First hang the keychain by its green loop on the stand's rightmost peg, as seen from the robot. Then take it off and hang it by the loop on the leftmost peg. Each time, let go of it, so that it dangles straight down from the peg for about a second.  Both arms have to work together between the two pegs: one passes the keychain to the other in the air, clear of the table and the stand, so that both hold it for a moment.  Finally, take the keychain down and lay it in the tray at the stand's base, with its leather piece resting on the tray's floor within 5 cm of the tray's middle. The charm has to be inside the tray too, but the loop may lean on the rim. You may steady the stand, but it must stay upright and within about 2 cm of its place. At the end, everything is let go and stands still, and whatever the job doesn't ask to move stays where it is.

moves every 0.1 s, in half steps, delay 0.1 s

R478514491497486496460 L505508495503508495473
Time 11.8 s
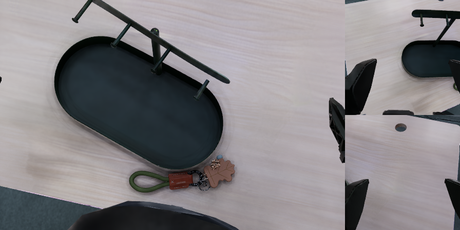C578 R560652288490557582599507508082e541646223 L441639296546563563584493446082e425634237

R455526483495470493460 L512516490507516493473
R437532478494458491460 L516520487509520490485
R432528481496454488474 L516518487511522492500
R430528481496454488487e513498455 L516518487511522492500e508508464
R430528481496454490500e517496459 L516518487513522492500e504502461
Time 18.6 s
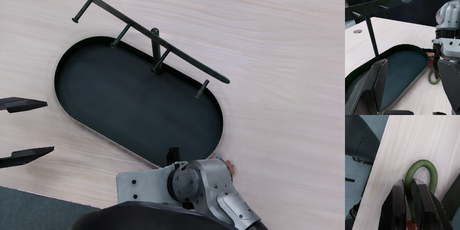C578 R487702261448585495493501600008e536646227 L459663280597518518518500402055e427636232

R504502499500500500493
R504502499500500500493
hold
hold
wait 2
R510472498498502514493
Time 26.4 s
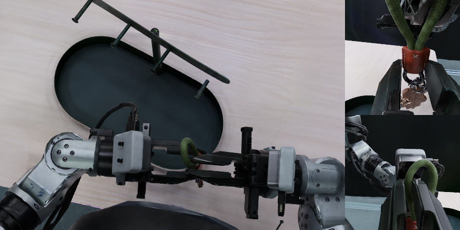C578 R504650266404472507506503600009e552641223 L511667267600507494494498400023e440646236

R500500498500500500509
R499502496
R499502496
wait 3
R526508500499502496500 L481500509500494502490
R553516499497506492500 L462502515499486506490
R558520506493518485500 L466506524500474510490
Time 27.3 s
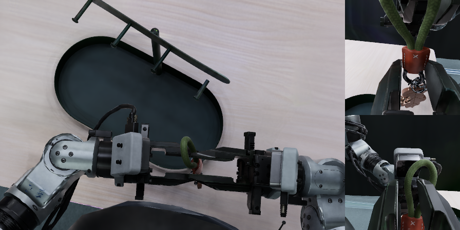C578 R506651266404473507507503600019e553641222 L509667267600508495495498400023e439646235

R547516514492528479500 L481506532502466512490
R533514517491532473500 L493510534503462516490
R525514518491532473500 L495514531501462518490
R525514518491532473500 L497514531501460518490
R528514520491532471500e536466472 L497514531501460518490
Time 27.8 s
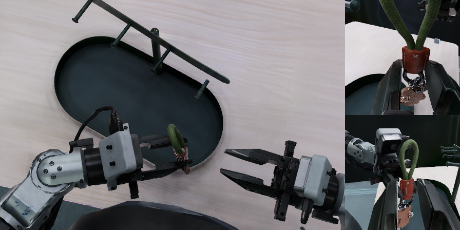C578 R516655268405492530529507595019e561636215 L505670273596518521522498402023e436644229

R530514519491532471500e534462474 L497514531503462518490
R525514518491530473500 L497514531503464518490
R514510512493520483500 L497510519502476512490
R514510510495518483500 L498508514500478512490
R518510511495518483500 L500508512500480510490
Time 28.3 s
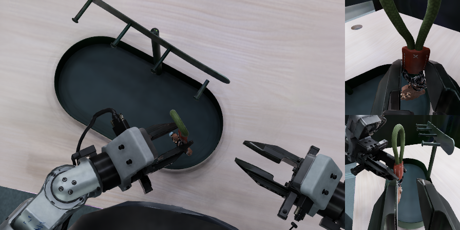C578 R521658272414512549550505587019e567630210 L505672280585528545547502412023e438644224

R520510509495518483500 L500508512500480510490
R516506511496514487500 L499508508499486508490
R511502506499508492500 L499506506499486508490e518506485
R507500505 L499506506499486508490e520506485
R507500503 L498506511500482510490
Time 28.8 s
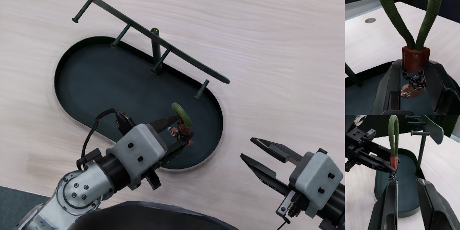C578 R523660273420521556558503581019e568627208 L505673283576533556558505419023e441646222

R507500503 L496506513502482512490
R507500503 L499504508501486508490
R506500501 L502504500501494504490
R504500501 L503502495
L503502495
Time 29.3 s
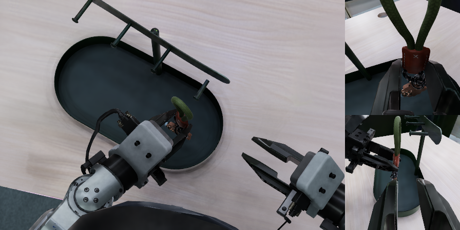C578 R524660273420521557558503581019e568627208 L504674286568536564566508426023e444647220

L503500495
L503502495
L501500496
hold
hold
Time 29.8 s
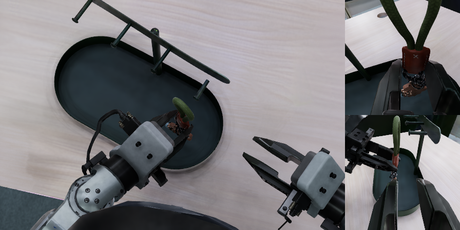C578 R524660273421521557559503581019e569627208 L504674285568536564566509425023e444647220

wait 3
L508500509509498505490
L513498518516496510490
L516502522513496508490
L515502520507498505490
L515504520
L515506518
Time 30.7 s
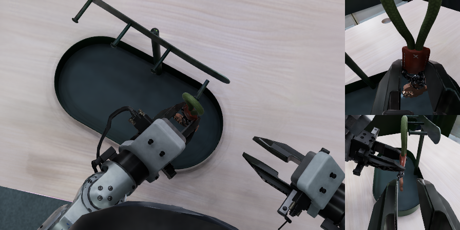C578 R524660273421521557559503581019e569627208 L507674289565533568567517427023e447648222

L513510518
L511510514500500500490
L508510513
L506510509502500498490
L505510507503500495490
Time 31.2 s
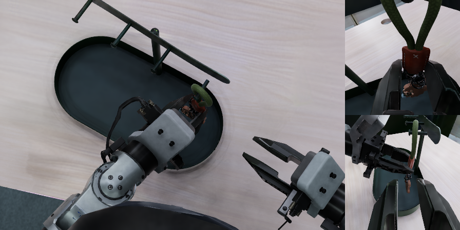C578 R524660273421521557559503581019e569627208 L510675292565534568567517427023e449649226

L505510507503500493490
L507510507505500493490
L507506507503498493490
L503504504
L500504502
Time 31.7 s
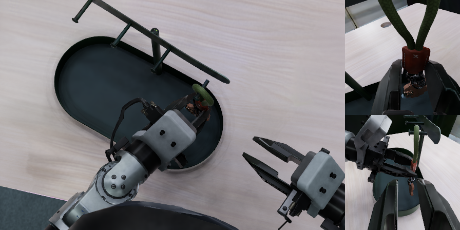C578 R524660273421521557559503581019e569627208 L511677293567529569567517428023e451650227

hold
hold
hold
hold
hold
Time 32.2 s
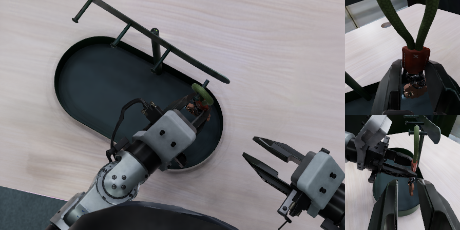C578 R524660273421521557559503581019e569627208 L511677293567529569567516428023e451650227

hold
hold
R500502500500500500540 L500502500500500502532
R500500500500500500540 L500502500500500502532
R500500500500500500526 L500500500500500500525
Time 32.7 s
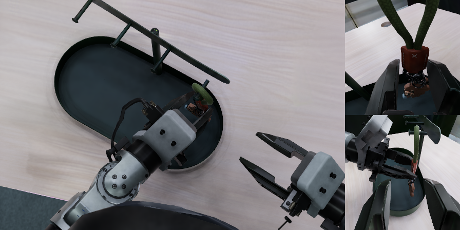C578 R524660273421522557559503581043e569627208 L511678293566529569568516428038e451650227

R500500500500500500507 L500496502502500500507
hold
hold
hold
hold
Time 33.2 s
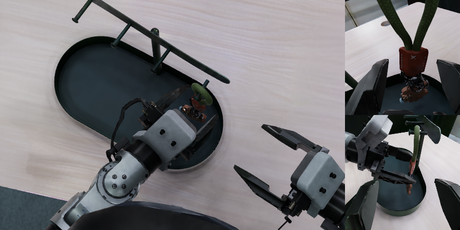C578 R524660273421522557559502581059e569627208 L511678293566529569568516428054e450650227

hold
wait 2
L479488481498506498500
L457480463495510495500
L450472458493510493500
L446462467492508491500
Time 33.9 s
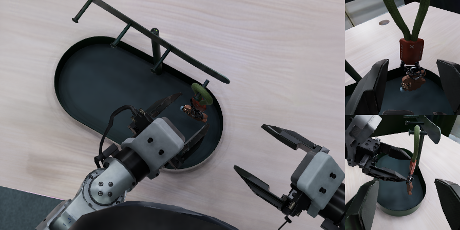C578 R524660273421522557559502581059e569627208 L506676288569530566565514425054e446648223

L443454473494510491500
L439456478494508491500
R485510521495504497500 L439454478494508491500
R470520541493510493500 L437452476494510491500
R461528547490510491500 L439456478494510491500
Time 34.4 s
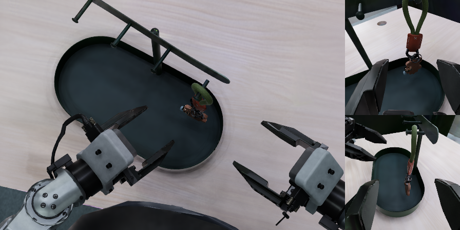C578 R523660276422523558560502580059e568628209 L494668281575529559560508420054e435640217

R460530541490508489500 L438454480494508491500
R464526539492506491500 L436454480494508491500
R465522534493506493500 L440456482495508493500
R477518522495504495500 L458466491497504494500
R479516520495502495500 L478480500e496488488
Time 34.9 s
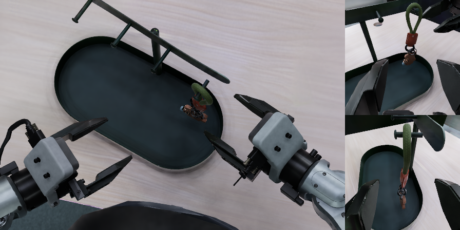C578 R515665286427530562565503576059e564633217 L482660276581528552554500416054e426630213

R475510520 L488492502e503498493
R473506521 L490500502
R482506513 L492502499
R484504511 L492504499
R484502511 L492504499
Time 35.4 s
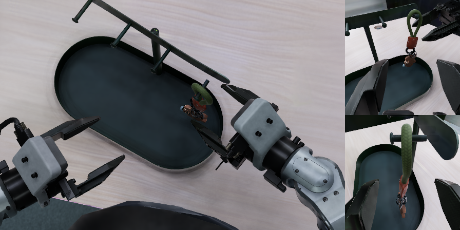C578 R511666289428532562566503575059e562635221 L480657276582526551553500415054e426629211

R484500511 L494504499
R486500511 L496502501
R486500511
R486500511
R485500509
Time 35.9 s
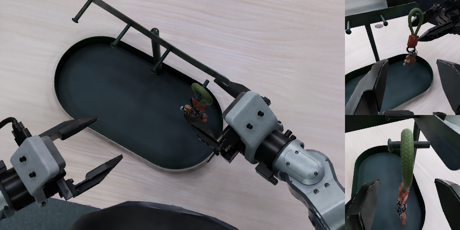C578 R508667292428532562566503575059e560636224 L479658276581527552554500416054e426628211

R487500506
R490498504
R494498501
R494496501
R494496501
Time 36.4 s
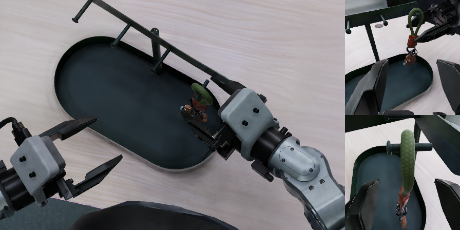C578 R507667292428533562566503575059e559636225 L479658276581527552554500416054e426628211

R494496501
R494496501
R496496501
R496498501
hold
hold
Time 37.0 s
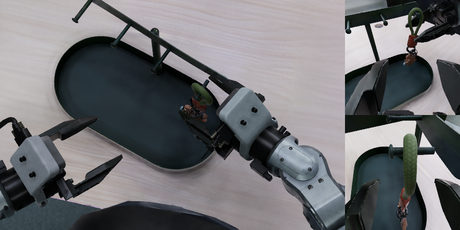C578 R507667293428532561566503575059e559636225 L479658276581527552554500416054e426628211

hold
hold
R500500500500500500460
R500500500500500500460
R500500500500500500460
R500500500500500500474
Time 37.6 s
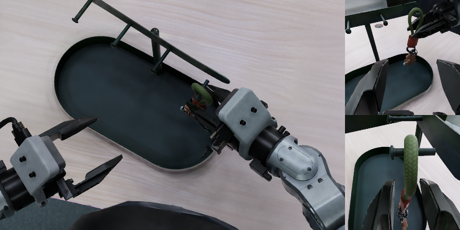C578 R507667293428532561566503575018e559636225 L479658276581527552554500416054e426628211

R500500500500500500490
R500500500500500500492
R500500500500500500492
R500500500500500500492
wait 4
R500494500
R498488500
R496482501
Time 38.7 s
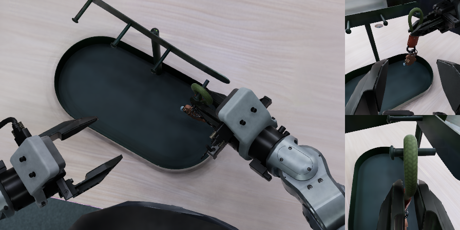C578 R507667292428532561565503576009e559636225 L479658276581527552554500416054e426628211

R496478501
R493482495
R490486488
R487492482
R486498478
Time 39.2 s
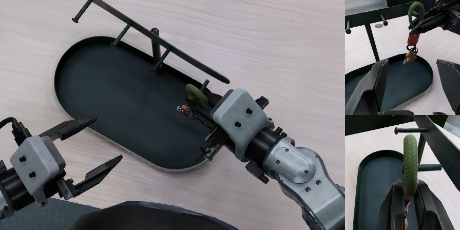C578 R505664291428532561565502576009e560636224 L479658276581527552554500416054e426628211

R484498476
R484498476
R481496471500502500492
R477494469500506500492
R469478475500520500492 L523512504510510500500
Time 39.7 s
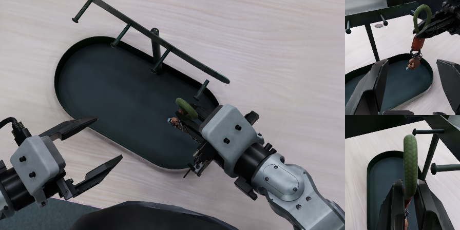C578 R501663286429532562566503575009e560636221 L479658276581527552554500416054e426629212

R465466484500530500492 L544520509518518501500
R474472488500524500492 L541524503516518501500
R478476490500524498492 L538524500509514503500
R480480489498524498492 L537518502506510501500
R476476488498522500492 L537516506506508501500
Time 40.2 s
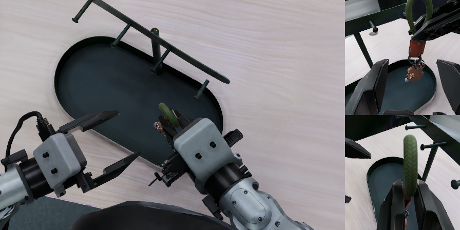C578 R495657284442532575579502561009e556640219 L487660278586522546546508411054e429635216

R484484490498516498492e464520490 L527516502504506501500
R490494491498508498492e476514488 L521512505
R499500494 L519508505
L519504505
R499500496 L517506503
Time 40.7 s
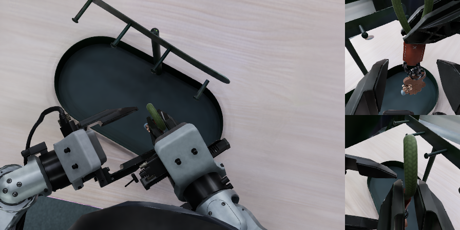C578 R493655283449533579585502553009e550643218 L491662280587522544543511410054e431638219

R497500496 L517506503
R497500496 L517504505
R497500496 L517506505
R497498496 L513504504
L508502501
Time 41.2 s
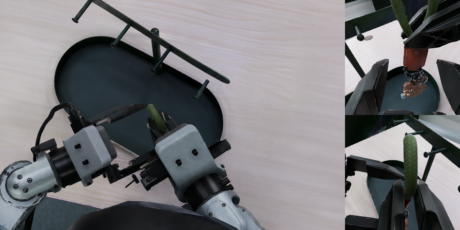C578 R493655283449533580585502553009e550643218 L494663281587522544543510410054e432640221

L506502499
L506500499
L506500499
L506500499
L504500499
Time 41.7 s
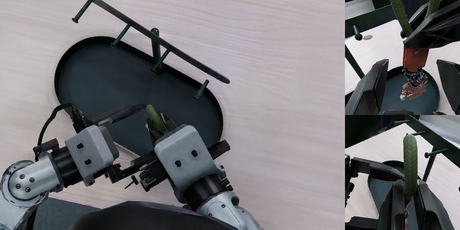C578 R493655282449533579585502553009e550643218 L495664281587522544543510410054e433640221

hold
hold
hold
hold
L506498499499500496460
L510498500499498492460
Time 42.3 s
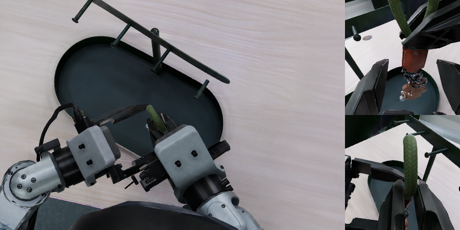C578 R493655282449533579585502553009e550643218 L495664281587522544542510410047e433640221

L512500500498498490460
L508500497499500494477
L504500497499502496478
L504498497500502498478
L504498497
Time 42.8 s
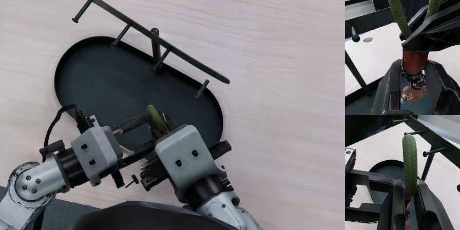C578 R493655283450533580585501552009e550643218 L496664281587518545544509411023e434641221

L502498498
L502498498
hold
hold
hold
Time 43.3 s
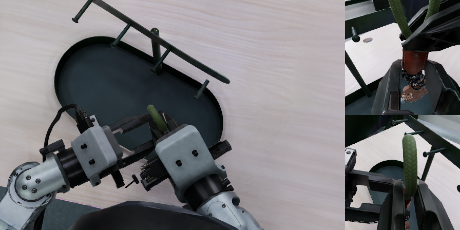C578 R493655283450533580585501553009e550643218 L496664281587518545544508411023e434641221

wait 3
R498500500500500502534
R498500500500500500534
R505504503500504498524
R511508504499504496506 L497502505
R509504503 L497502505
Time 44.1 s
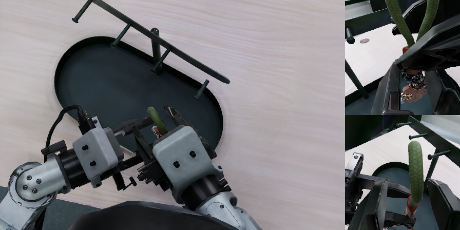C578 R492654282448532579584503554041e550643218 L497663280588518543542507410023e434641221

R506502501 L496502503
R504502501
hold
hold
hold
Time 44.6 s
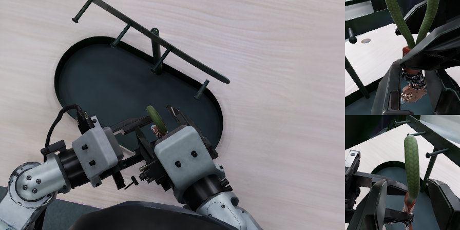C578 R492655282449533579584503554042e551643216 L497663280588518544543508410023e434641221

hold
R518498477507500503500 L484502515500492500490
R537494453513498508500 L466504528500484500490
R537486445518494511500 L459504533498480500490
R537470453521488517500 L452510541500476500490
R544466458521484517500 L445518548500472500490
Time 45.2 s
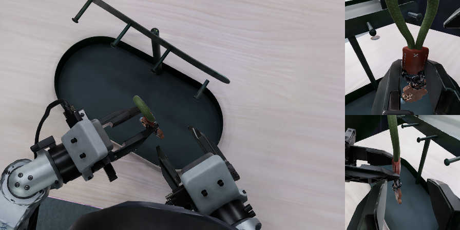C578 R500656275448527581584502554042e557638207 L492664285584518551550508414023e434641221

R551470463518486513500 L443522548500472500490
R529474481514490510500 L442520550500472498490
R510482496509496507500 L438522553500470498490
R500492502 L441520548500472498490
L442520550500472500490
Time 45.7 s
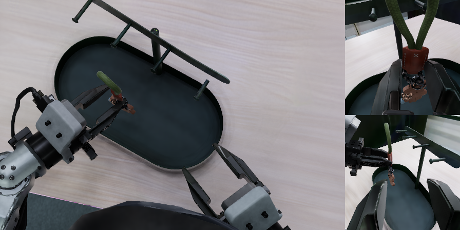C578 R507652269440516579580502560042e564630200 L480670295572519567567508426023e436643222

L444520552500472500490
L447520549500472498490
L463514531500480498490
L472510529500484498490
L479506532500486500490
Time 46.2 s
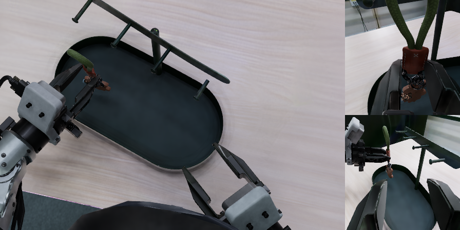C578 R507651269440515579580502560042e564630200 L470674304559520578579508439023e438645226

L481506534500486498490
L482506525500488500490
L485508521500490500490
L489504518500492500490
L492502515500494500490
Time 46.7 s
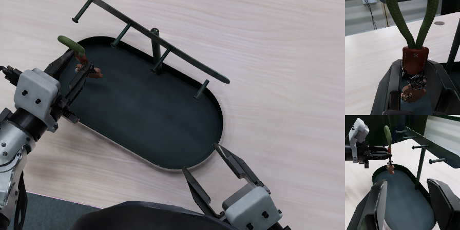C578 R507652269440515579580502560042e564630200 L466676310552520583584508446023e440646230

L492502513500494500490
L492504515500494500490
L492504515
L494502511500496500490
L497498507e510506500
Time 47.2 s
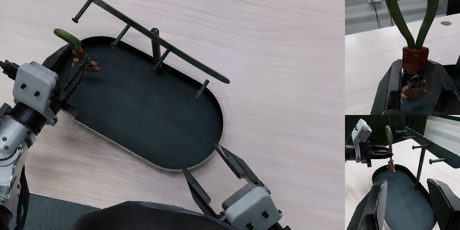C578 R507652269440515579580502560042e564630200 L465677312549520585586508449023e441647231

L501496504
L501496504
L503494504
L505496503
L503496504
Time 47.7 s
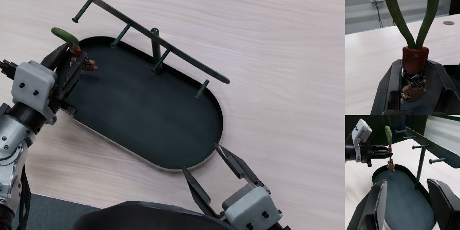C578 R507652269440515579580502560042e564630200 L464677313547520586586508450023e442647231

hold
hold
hold
hold
L504500510497496509490
L507498517493492517490
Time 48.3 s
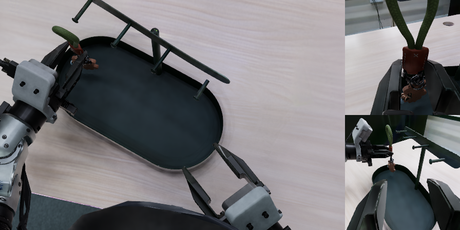C578 R507652269440515579580502560042e564630200 L464676313548520586586508450023e442647232

L510500523494492515490
L512502522495498509490
L512504522
L511508518
L509510517
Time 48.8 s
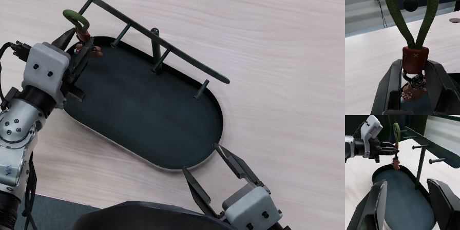C578 R507652269440515579580502560042e564630200 L467675318544525586587513452023e443648234

L511512514500500500490
L510512512
L507512507502500500490
L507512503504500499490
L507514503
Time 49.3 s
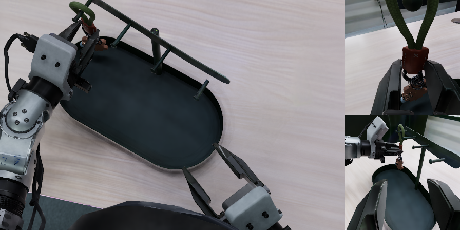C578 R507652269440515579580502560042e564630200 L469677321543524587587513453023e445648238

L509514503506500497490
L509512503506502497490
L506510499
L502504500
hold
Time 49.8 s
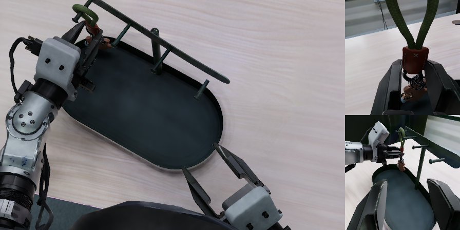C578 R507652269440515579580502560042e564630200 L469679322543521588588513454023e447648240

hold
hold
hold
L502502500500500500540
L502502500500500500540
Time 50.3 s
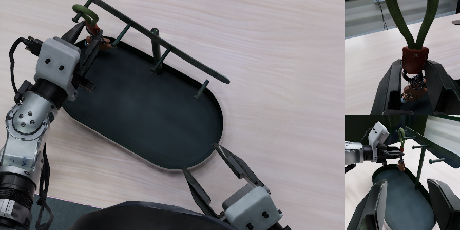C578 R507652269440515579580502560042e564630200 L469679322544521588587513453027e447648241

L502502500500500500539
L502502498498500500519
L502502498498500500506
hold
hold
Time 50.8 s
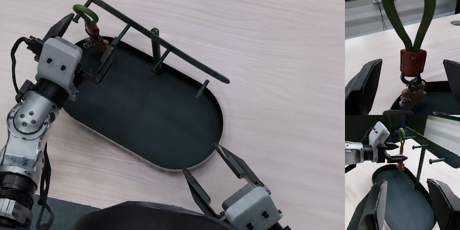C578 R507652269440515579580502560042e564630200 L470679322544521587587513453069e447649241

hold
hold
hold
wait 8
L500500500502500500460
L500500500502500500460
